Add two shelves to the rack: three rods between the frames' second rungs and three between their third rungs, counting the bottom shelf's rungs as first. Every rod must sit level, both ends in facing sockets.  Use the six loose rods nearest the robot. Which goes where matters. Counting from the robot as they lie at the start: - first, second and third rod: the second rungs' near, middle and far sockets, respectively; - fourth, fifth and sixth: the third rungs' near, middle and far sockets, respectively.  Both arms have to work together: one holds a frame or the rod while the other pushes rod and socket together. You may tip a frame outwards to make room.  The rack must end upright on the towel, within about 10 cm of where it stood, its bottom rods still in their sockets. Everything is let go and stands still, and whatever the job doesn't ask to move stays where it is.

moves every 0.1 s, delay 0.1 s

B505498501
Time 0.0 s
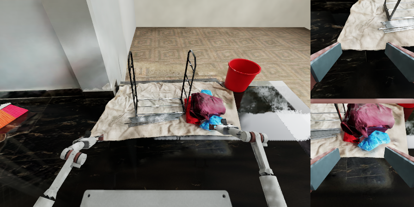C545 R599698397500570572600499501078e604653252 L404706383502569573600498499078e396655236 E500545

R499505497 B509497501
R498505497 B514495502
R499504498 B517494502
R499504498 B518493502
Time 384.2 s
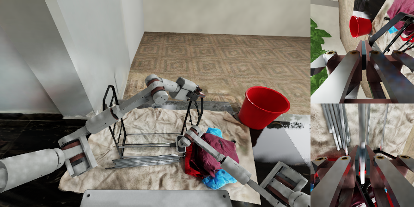C544 R534719371501591542497458591009e602643284 L557618383573555540451583476000e428613315 E500545

R500500498 L499505500
L498504500
L498505499
L499505499
L499504499
L499505500
L499505500
L499504499
L499504499
L499505500
L499505500
L498505500
L498504499
L497504499
L496505500
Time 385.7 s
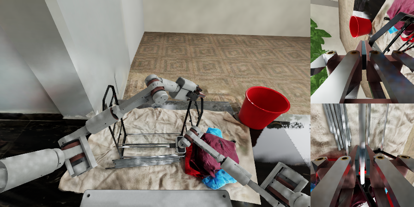C544 R534719371501591542497458591009e602643283 L557618383573555540451583476000e428614315 E500545

L495505500
L495504500
L496504500
L496505500
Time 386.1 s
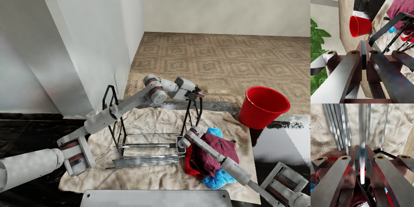C544 R534719371501591542497458591009e602643283 L555618383573555540451583475000e427614315 E500545

L495505500
L495505500
L495505500
L496504499
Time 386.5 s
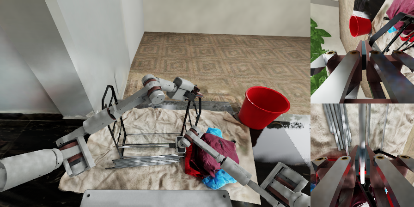C544 R533718371501590543497457590009e602643283 L554618383574555540451584475000e426614315 E500545

L498504499
L499505500
L499505500
L499505499
L498505500
L498505500
L499505500
L499504499
L499504499
L498505500
L498505500
L499505500
L499504499
R501500500 L499505499
R502500500 L499505500
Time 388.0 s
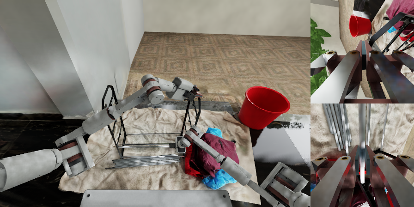C544 R534718371501590543497457590009e603643283 L554618383573555540451583475000e425614315 E500545

R502500500 L499504500
R502500499 L498504500
L497505500
L496505500
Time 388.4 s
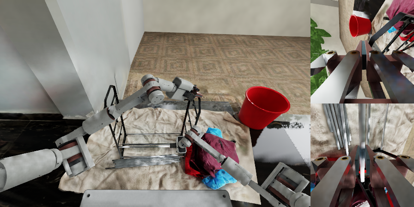C544 R535718371501590543497457590009e603643283 L554618383574555540451583475000e425614315 E500545

L496505500
L497505499
L498504499
L499504499
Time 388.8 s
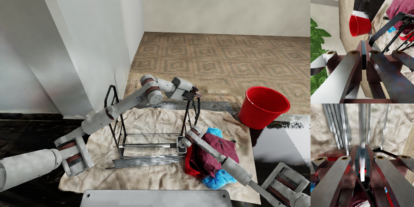C544 R535718371501590543497457590009e603643283 L553618383574555540451584475000e425614315 E500545

L499505500
L499505500
L499504500
L498505500
L498505499
L499505499
L499504500
L499505500
L499505499
L499504500
R499500500500501500516 L499505500499500501490
R500501500500501500516 L498505500
R500500500500501500511 L498504500
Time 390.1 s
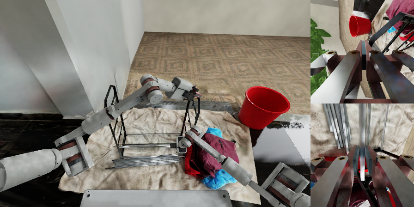C544 R535718371502590543497458590022e603644283 L553618383574555539451583475000e425614316 E500545

L499504499
L499505499
L499505500
L499505500
L499504500
R500499500 L499504500
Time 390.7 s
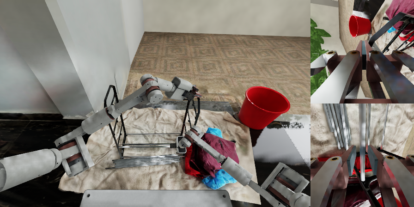C544 R535718371502590543498458591023e603644283 L553618384573555539451583475000e425614316 E500545

R499493497 L500501500
R500489494 L501497501
R500487494 L502496502
R500490496 L502497502
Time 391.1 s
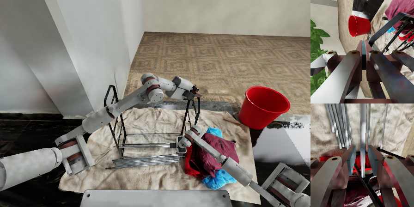C544 R534715368502591542498458591023e603644283 L553618384573557539450582474000e425613316 E500545

R499490496501500500477 L501494501
R500488495500500500477 L500490500
R500487494500499500488 L501489500
R500487495 L501489501
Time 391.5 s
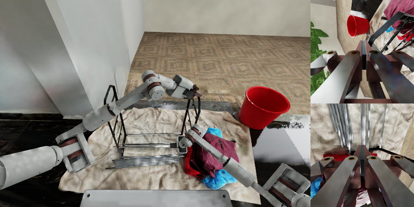C544 R534710366502590543498457590000e604644283 L553617384572558539448581474000e426611317 E500545

R500490495 L500490500
R500495498 L497493499500500500540
L496495499500500500540
L496496499500500499537
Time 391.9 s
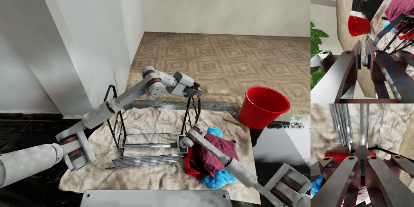C544 R534707365502590543497457590000e605644283 L553613384572558538448581474027e426610318 E500545

L496496499500500499517
L495497499500499500505
L496498499
L497498499
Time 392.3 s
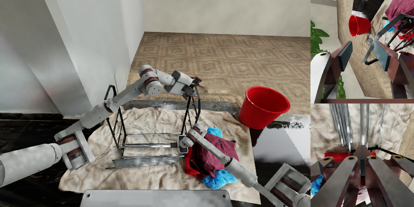C544 R534707365502590543497457590000e605644283 L551611383572557539449582474043e425610319 E500545

L497498499e495497503
L497498499e495497503
L497498500
L497498499
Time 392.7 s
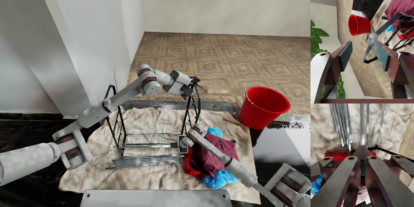C544 R534707365502590543497457590000e605644283 L549611383572558539449582473044e423610319 E500545

L497497499
L497497499
L497498500
L497498499
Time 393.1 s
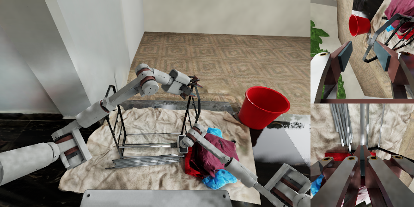C544 R534707365502590543497457590000e605644283 L548610382572558539449582474044e422609319 E500545

L497498499
L498499500
hold
hold
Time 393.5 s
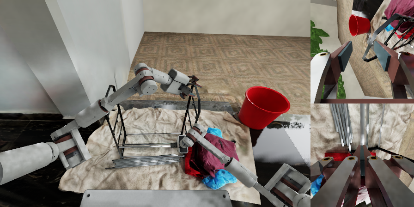C544 R534707365502590543497457590000e605644283 L548610382572558539449582474044e422609320 E500545

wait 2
B505500500
B510500500
B515500500
B518500500
B519500500
B519501500
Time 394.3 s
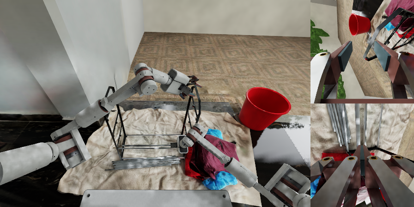C545 R536708364502590543498457590000e607644281 L550610381572558539449582474044e424610319 E500545

B514501500
B509501500
hold
hold
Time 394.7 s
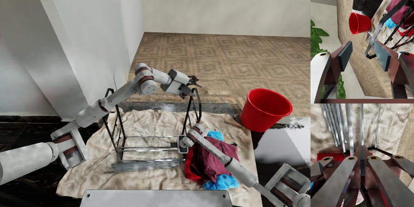C545 R536707365502590543498457590000e606644282 L549609382572558539449582474044e423610320 E500545

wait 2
L496509506498498501500e500502499
L484533524494491502500e499508495
L467567543488482503500e497517489
L448601552483475505500e496524483
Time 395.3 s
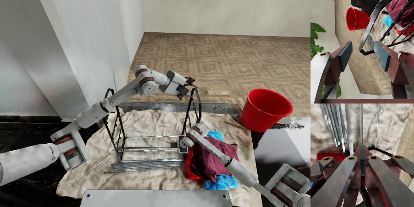C545 R536707365502590543498457590000e606644282 L542623392565563543452578460044e422613317 E500545

L430628548480470508500e496528479
L414647533479467510500e495531475
L447589513488482506500e497519484
L441592499488483508500e497518483
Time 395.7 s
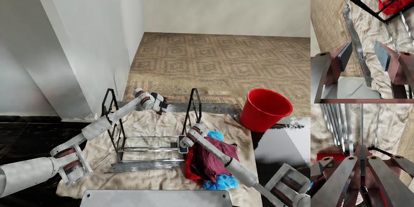C545 R536707365502590543498457590000e606644282 L513673407538581545467557425044e421624309 E500545

L412627489484474512500e497524476
L440590484488484508500e497517483
L446576477490486507500e497514485
L428592467489482510500e497517481
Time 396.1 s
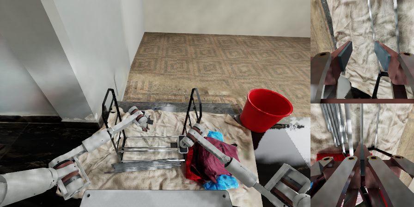C545 R536707365502590543498457590000e606644282 L486711404516591539485542410044e419631302 E500545

L430589457488485511500e497517480
L460550471493491507500e499509489
L486518489498497502500e500504495
L497503498
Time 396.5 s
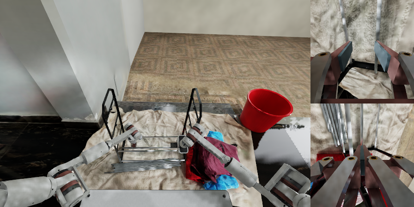C545 R536707365502590543498457590000e606644282 L466737391500596529496529404044e418635297 E500545

hold
hold
hold
hold
L500500500500500500484
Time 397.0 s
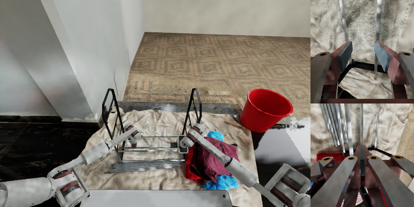C545 R536707365502590543498457590000e606644282 L466736391501596530496530405044e418635297 E500545

L500500500500500500484
L500500500500500500489
hold
hold
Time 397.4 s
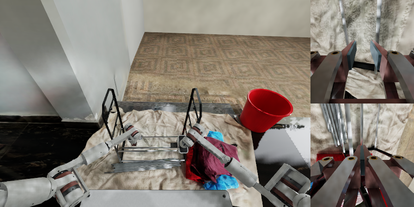C545 R536707365502590543498457590000e606644282 L466736391501596530496530405028e420635297 E500545

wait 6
L498503498497499501500e508497502
L496509491492497501500e521494503
L500514481489496500500e528492503
L504512479490497499500e523493501
L504505490495499499500e511496501
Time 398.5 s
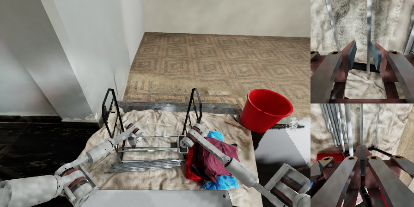C545 R536707365502590543498457590000e606644282 L465741385499599517499517401028e426633297 E500545

L502501499
hold
hold
hold
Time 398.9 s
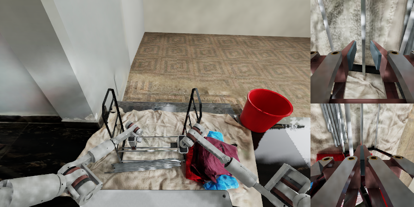C545 R536707365502590543498457590000e606644282 L465741384499599516499516401028e428632298 E500545

L500502500
L500504500
L500504501
L500504501
L500504501e493497507
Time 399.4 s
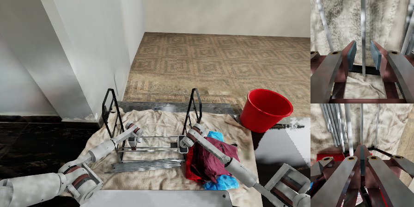C545 R536707365502590543498457590000e606644282 L465743385499599516499516401028e428632299 E500545

L500504500e492496507
L497501502
L499502501
L501503501
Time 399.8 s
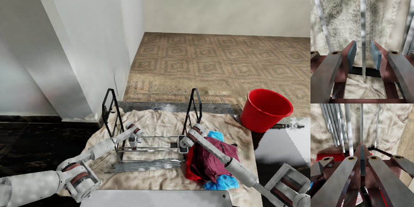C545 R536707365502590543498457590000e606644282 L465744385499599516499516401028e427630301 E500545

L501504500
L500504500
L500503500e495496506
L500503501500499500473e495495507
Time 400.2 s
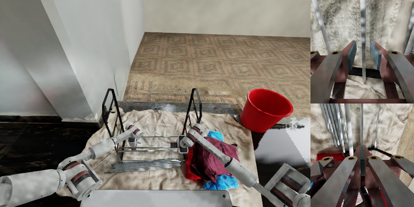C545 R536707365502590543498457590000e606644282 L466746384500599515499515401028e427629302 E500545

L498503502501500500473
L499502501500500500484
L499501500500500500494e500497503
L500501500500500500494
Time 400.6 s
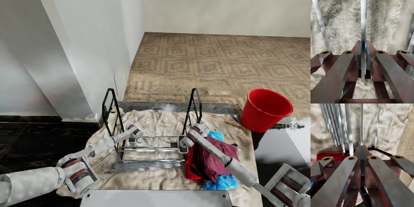C545 R536707365502590543498457590000e606644282 L465746385500599516499516401007e427628303 E500545

L499501499500500500494
hold
hold
hold
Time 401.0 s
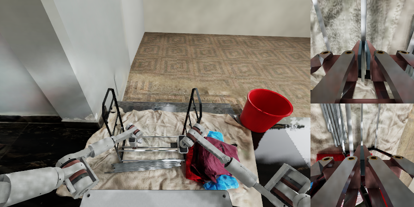C545 R536707365502590543498457590000e606644282 L466746386500599516499516401007e426628303 E500545

hold
L501500500500500500514
L501500500500500500510
L500502500500500500492
L500504501500500500485
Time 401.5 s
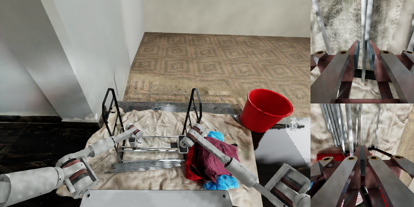C545 R536707365502590543498457590000e606644282 L466746385500599516499516401008e426628304 E500545

L500503501500500500493e502493507
hold
L498501500
hold
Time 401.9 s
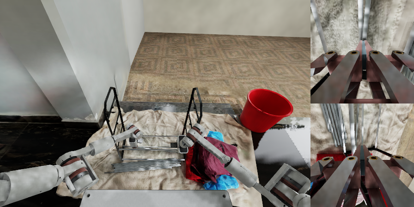C545 R536707365502590543498457590000e606644282 L466747386500599516500516401000e426627305 E500545

hold
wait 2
L500495499500500501536
L500490498500500501536
L500489498500501500529
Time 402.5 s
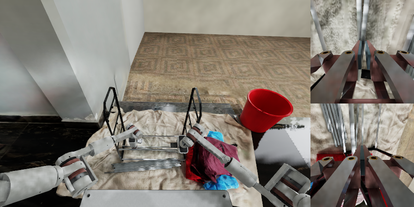C545 R536707365502590543498457590000e606644282 L465745385499599516500516401026e425628304 E500545

L500489498500501500510
L500489498
L500489498
L500494499e491500503
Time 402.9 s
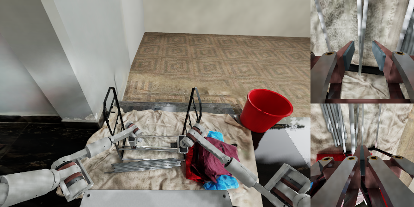C545 R536707365502590543498457590000e606644282 L465740384500599516499516401035e421630303 E500545

Le495497504
L498500501
hold
hold
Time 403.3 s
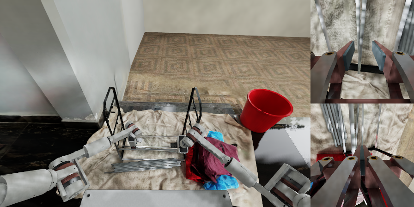C545 R536707365502590543498457590000e606644282 L465740383499599516499516401035e419630303 E500545

hold
hold
L498502501499501501483
L496504502499502502483
L496504503499503502489
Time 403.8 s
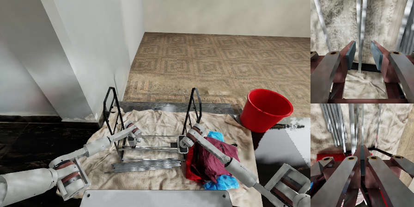C545 R536707365502590543498457590000e606644282 L464741384498599515498515401019e420629304 E500545

L496503502499503502500
L497502502500502502500
L497502502500502501500
L498503502499502501500e502493507
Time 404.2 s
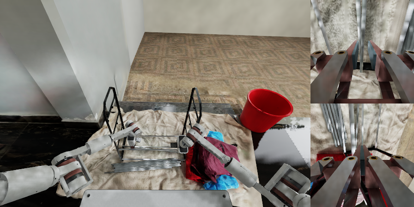C545 R536707365502590543498457590000e606644282 L462742385496599515494514401018e422627306 E500545

L498503502e503493507
L498502502500501501500
L498503501500502501500
L498503501
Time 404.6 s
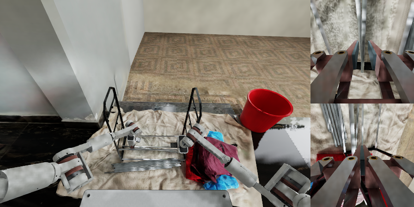C545 R536707365502590543498457590000e606644282 L461744386495599514492513401018e423625308 E500545

L498503501500501501500
L499503500
L500503500
L500504501
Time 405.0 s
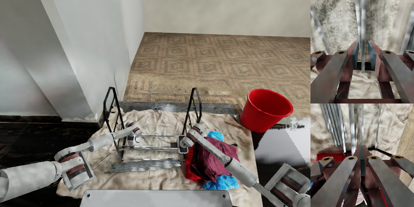C545 R536707365502590543498457590000e606644282 L461745386494599514491513401018e425624308 E500545

L500504501
L501502500
hold
hold
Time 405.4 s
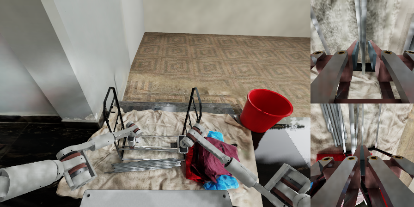C545 R536707365502590543498457590000e606644282 L461746386494599514491513401018e427623309 E500545

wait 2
L500502500
L500504500
L500504500
L500502500
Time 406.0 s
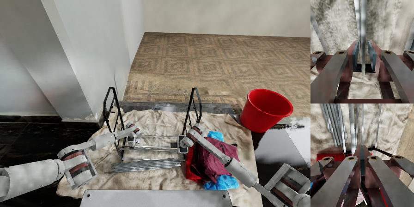C545 R536707365502590543498457590000e606644282 L461747386494599514490514401018e428622309 E500545

L500503500
L500504500e509492504
L500503500
L500502500
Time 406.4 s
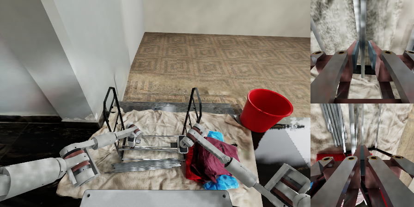C545 R536707365502590543498457590000e606644282 L461748386494599514491513401018e430620310 E500545

Le507495502
Le505496502
Le505496502
Le505497501
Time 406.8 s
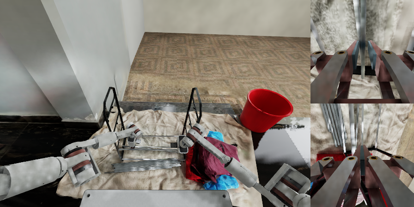C545 R536707365502590543498457590000e606644282 L461749386495599514490513401018e431620311 E500545

Le505497501
Le505497502
Le505497501
Le505497501
